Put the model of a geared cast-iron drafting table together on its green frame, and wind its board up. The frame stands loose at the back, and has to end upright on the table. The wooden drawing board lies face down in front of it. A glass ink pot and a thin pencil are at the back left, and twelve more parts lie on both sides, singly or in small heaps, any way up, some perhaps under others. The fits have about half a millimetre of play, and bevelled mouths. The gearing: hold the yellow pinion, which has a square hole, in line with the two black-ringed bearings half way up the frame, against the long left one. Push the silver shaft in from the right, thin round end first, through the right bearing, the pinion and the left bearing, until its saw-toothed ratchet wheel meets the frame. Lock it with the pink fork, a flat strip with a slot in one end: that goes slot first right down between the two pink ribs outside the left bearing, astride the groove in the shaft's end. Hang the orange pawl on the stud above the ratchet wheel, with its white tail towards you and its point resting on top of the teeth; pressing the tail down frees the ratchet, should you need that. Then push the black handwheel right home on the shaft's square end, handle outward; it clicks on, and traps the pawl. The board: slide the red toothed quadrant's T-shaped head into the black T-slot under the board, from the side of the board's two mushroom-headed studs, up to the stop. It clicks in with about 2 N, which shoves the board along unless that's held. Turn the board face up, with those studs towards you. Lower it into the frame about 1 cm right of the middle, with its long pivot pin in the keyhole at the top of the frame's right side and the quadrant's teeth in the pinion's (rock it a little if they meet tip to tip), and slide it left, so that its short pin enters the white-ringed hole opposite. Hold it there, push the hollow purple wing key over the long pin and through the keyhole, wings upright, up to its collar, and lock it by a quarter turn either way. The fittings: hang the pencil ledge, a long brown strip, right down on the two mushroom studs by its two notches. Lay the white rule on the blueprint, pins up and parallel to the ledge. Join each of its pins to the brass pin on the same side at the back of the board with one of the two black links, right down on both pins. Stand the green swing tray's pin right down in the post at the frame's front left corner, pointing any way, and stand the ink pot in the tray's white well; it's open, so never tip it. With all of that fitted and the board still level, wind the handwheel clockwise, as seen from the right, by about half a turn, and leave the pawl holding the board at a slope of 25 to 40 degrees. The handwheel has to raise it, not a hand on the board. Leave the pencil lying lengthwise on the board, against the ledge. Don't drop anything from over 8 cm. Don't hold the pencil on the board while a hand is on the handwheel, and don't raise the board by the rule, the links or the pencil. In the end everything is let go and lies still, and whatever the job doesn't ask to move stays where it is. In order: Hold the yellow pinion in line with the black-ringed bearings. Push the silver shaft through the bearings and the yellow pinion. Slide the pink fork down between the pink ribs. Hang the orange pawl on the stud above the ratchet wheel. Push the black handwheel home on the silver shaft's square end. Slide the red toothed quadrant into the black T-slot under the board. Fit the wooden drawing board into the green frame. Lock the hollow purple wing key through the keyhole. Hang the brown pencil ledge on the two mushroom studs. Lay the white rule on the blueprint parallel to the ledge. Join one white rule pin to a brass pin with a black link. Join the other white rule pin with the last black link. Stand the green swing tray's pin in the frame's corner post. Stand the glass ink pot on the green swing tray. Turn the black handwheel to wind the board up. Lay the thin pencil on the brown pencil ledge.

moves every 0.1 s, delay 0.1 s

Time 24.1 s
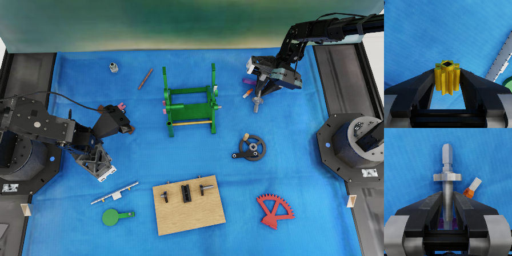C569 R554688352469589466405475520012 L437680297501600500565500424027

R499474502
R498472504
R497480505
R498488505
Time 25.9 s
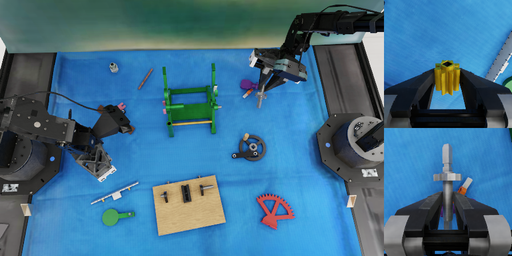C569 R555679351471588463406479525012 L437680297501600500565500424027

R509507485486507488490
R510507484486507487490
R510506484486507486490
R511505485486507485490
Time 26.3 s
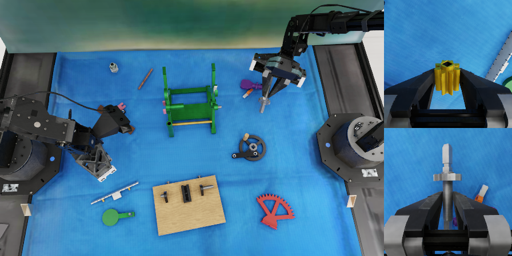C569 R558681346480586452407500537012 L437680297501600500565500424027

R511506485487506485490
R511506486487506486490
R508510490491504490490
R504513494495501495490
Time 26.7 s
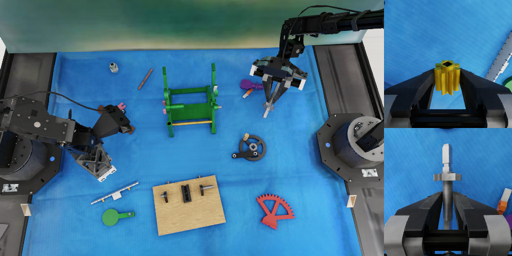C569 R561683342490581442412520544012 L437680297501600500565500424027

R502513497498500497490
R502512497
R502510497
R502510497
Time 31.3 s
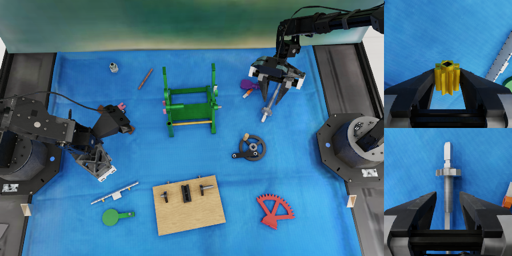C569 R560683346489581442412519544029 L437680297501600500565500424027

R470486512511501517500
R466490510513501518500
R464491507514501518500
R466491504514501518500
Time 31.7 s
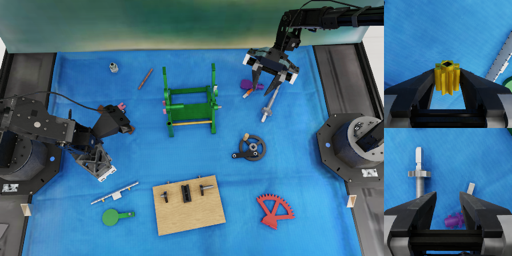C569 R549679350471584454411493545029 L437680297501600500565500424027

R467490505514502517500
R469489506514503516500
R470488506514503516500
R472485507515504515500
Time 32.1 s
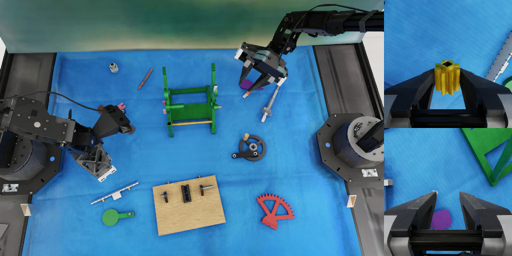C569 R537675352452582469416467542029 L437680297501600500565500424027

R474484508515505514500
R476483509516506513500
R478482510516506513500
R482481511517507511500
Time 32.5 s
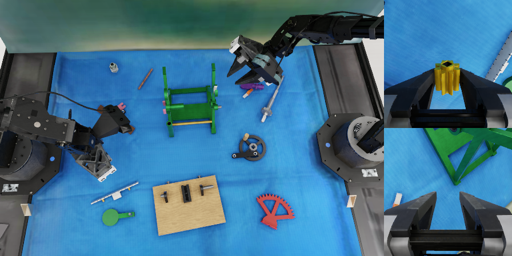C569 R528668356436576488426444537029 L437680297501600500565500424027

R485481513517509510500
R489480513517510509500
R493480513517511508500
R499480514517513506500
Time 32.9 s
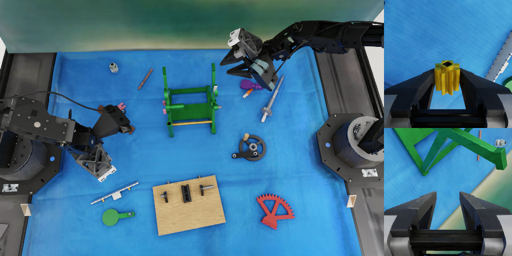C569 R523660360427567510437428529029 L437680297501600500565500424027

R503481513516514504500
R511484513515515501500
R516486512515516499500
R524491509513517495500
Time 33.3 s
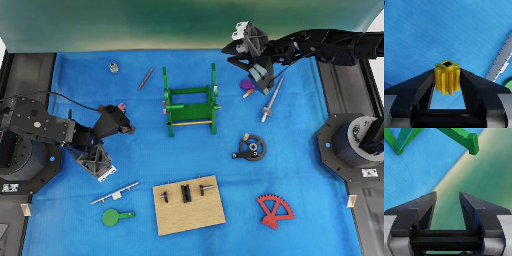C569 R525652365428559536445420522029 L437680297501600500565500424027

R529495505511517493500
R535502500508517489500
R540509495504518486500
R541517487499517484500
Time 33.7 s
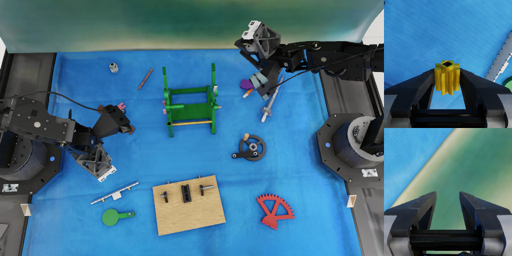C569 R536650367443559557441422521029 L437680297501600500565500424027

R540521481497514483500
R530518484497510487500
R527520482496507487500
R527523478494506485500
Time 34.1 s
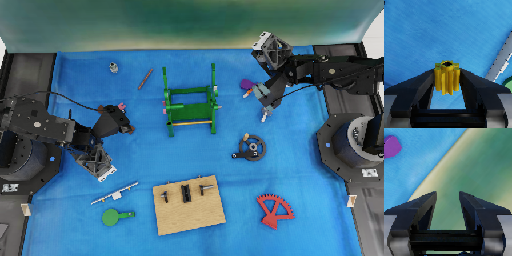C569 R546654362459567562434431530029 L437680297501600500565500424027

R524522479494505486500
R519523474493504486500
R518525470492504485500
R516526469492503485500
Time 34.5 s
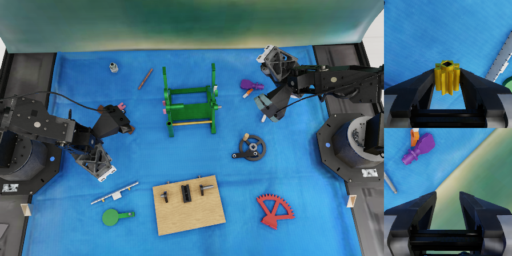C569 R553661353474577558426445539029 L437680297501600500565500424027

R509527468493502487500
R502527467494501488500
R499529465494500489500
R498520477496500492500
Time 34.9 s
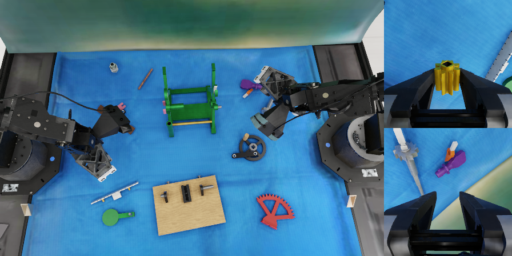C569 R555669341485584552420459544029 L437680297501600500565500424027

R498515479497501493500
R499515480498502493500
R498515477498501493500
R498514480499500494500
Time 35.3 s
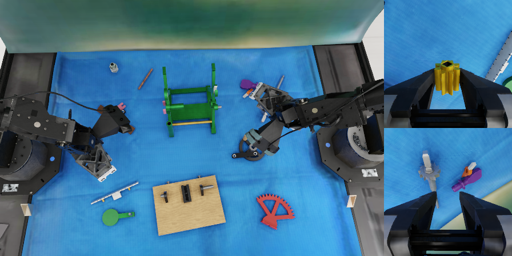C569 R555674334492587549418466546029 L437680297501600500565500424027

R499511485499501495500
R500508492500501496500
R501506493500501497500
R502506494501500497500
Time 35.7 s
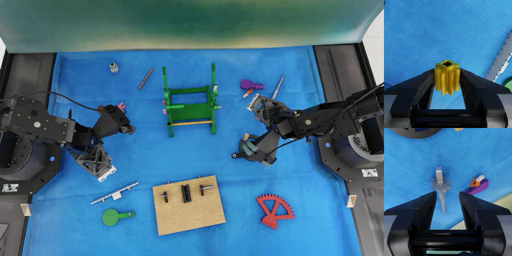C569 R555676330495588548417469547029 L437680297501600500565500424027

R501506492501500496500
R502506493501500496500
R501506493501500496500
R501506493500500497500
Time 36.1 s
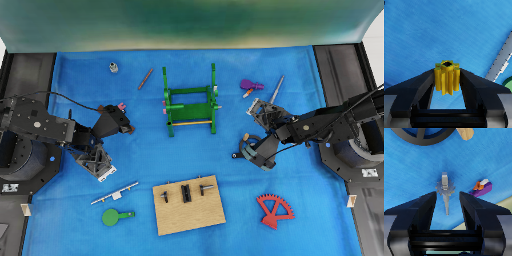C569 R555678327497588548416471547029 L437680297501600500565500424027

R501505495
R501503498
R501502500
R502502500
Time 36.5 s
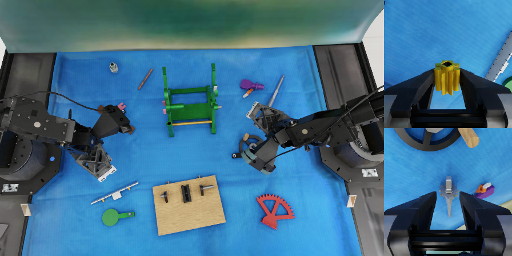C569 R555679325498588548416472547029 L437680297501600500565500424027

hold
R501502501
hold
hold
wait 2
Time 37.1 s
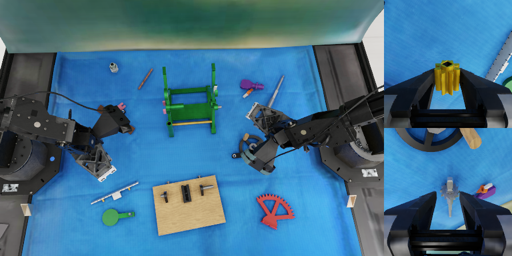C569 R555679325499588548416473547029 L437680297501600500565500424027

hold
R500507505500501499500
R499513509
R499512509
R500512509
R501512508
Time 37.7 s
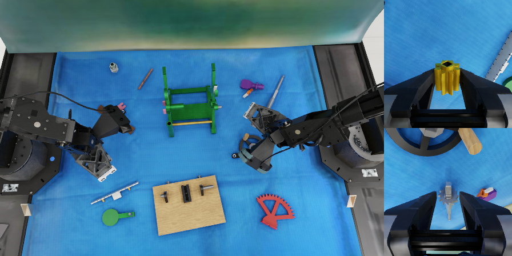C569 R554683328499588548416473547029 L437680297501600500565500424027

R503511508
R504509507
R505509506
R507509506
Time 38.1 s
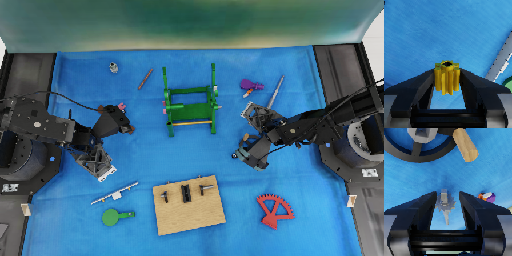C569 R553686329498588548416473547029 L437680297501600500565500424027

R507510505
R507510505
R507508505
R508505504
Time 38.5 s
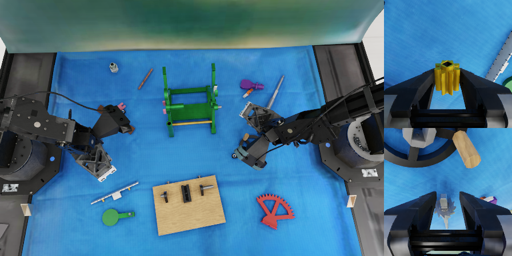C569 R553688330498588548416473547029 L437680297501600500565500424027

R507503502
R507502502
R507502502
R507502502
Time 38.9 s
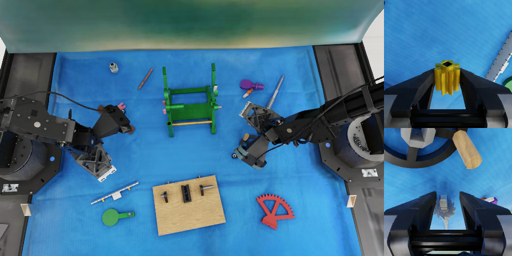C569 R553688331499588548416473547029 L437680297501600500565500424027

R506502501
R503501500
hold
hold
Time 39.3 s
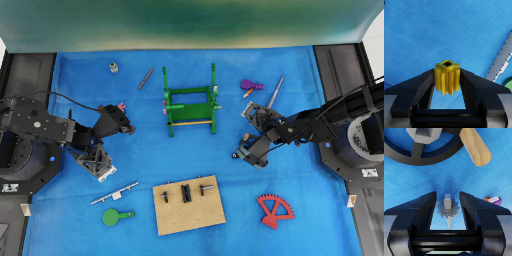C569 R555689331500588548416474547029 L437680297501600500565500424027

hold
hold
R499499500500500499470
R499499500500500500470
R499499500500500500483
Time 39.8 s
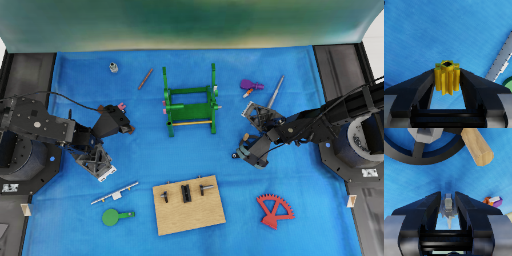C569 R555689331500588548416474547008 L437680297501600500565500424027

R498500500500500500492
R498500500500500500492
R498500500500500500492
R498492500
R498484500
R499475500
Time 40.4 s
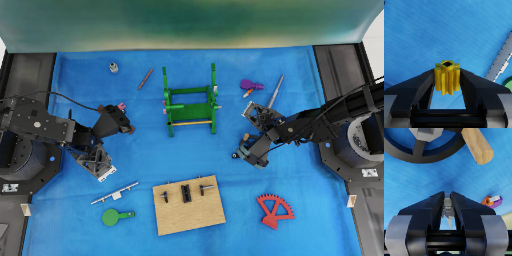C569 R555687331501588548415475547008 L437680297501600500565500424027

R498470500
R498473500
R498477500
R498486500
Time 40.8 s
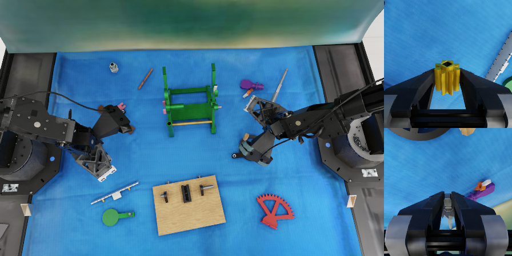C569 R555678331501588548415475547008 L437680297501600500565500424027

R498493500
R498497500
R497498500
R497498500
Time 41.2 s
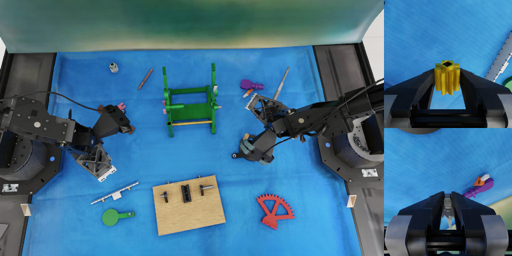C569 R555677331501588548416475548008 L437680297501600500565500424027

R497498500
R498498500
hold
hold
hold
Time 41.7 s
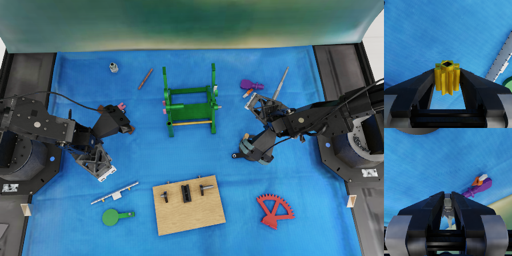C569 R555677331500588548416474548008 L437680297501600500565500424027

hold
R499498502500504502492
R498497503500508504492
R496494505499514506492
R495492507498518508492
R495491508497520508492 L509496502503503500490
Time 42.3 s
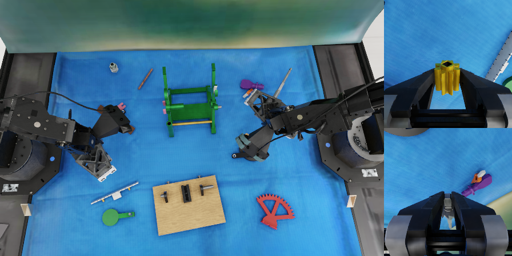C569 R553675332501588547425470559008 L437680297501600500565500424027

R494491508497521509492 L518492504505505501490
R495491507498520508492 L531487506507509502490
R495491506498518508492 L537485506508512503490
R496492505498514506492 L534486506508511503490
